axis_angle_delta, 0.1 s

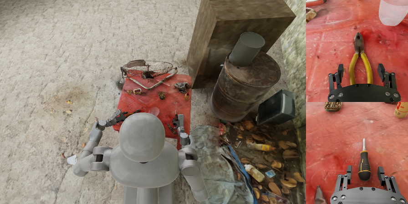R 423 -247 25, 86 8 -50, 10 -100 0, 51. L 446 197 23, 54 -73 -42, -80 -60 0, 69. Camera -140 -50 1324, 49 2 -87, 3 -100 0

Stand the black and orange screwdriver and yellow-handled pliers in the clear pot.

right position: 0.3 0.0 -0.5; rotation: 0.29 -0.94 0.19 0.2; gripper: 5.0
left position: 0.1 -0.1 -0.6; rotation: 0.71 -0.51 0.49 0.1
